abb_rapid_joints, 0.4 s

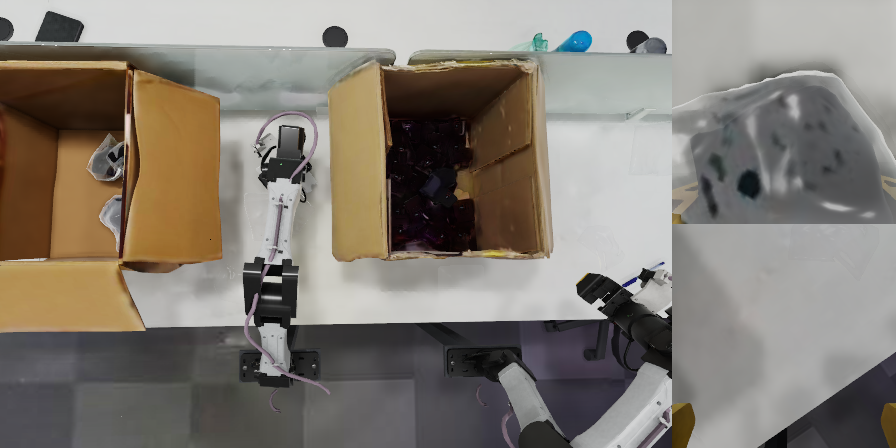R joints -45 70 74 -70 -4 -9, 197 -449 218, 33 -23 -91, -57 -82 0, 93. L joints -4 136 110 -52 -10 -42, 509 262 15, 23 17 -96, 62 -78 1, 71. Camera 294 172 984, 8 -5 -100, -1 -100 5
T_ROB_R: MoveAbsJ [-44.7,70.1,73.8,-70.5,-3.7,-8.7], vmax, fine, tool0;
T_ROB_R: g_MoveTo 93.3;
T_ROB_L: MoveAbsJ [-4.4,135.9,110.3,-52.3,-9.9,-41.6], vmax, fine, tool0;
T_ROB_L: g_MoveTo 70.7;

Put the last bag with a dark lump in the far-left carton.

T_ROB_R: g_MoveTo 93.7;
T_ROB_L: MoveAbsJ [-5.5,128.9,119.5,-65.9,-10.7,-42.1], vmax, fine, tool0;
T_ROB_L: g_MoveTo 30.8;
